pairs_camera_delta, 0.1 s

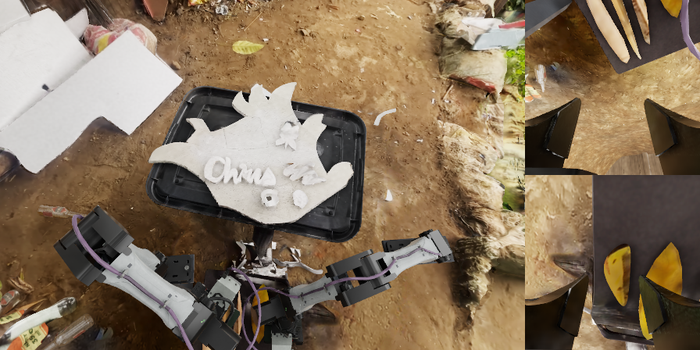R 68 528 988, 0 89 46, -100 -2 4, 68. L -160 407 788, 0 37 93, 83 51 -20, 86. Camera 910, 5 -43 -90

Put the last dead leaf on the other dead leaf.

R: position x=-9 y=-28 z=-67 rotation rx=-0.6 ry=-1.7 rz=+1.2 grip=+12 | L: position x=+0 y=+0 z=+0 grip=+1
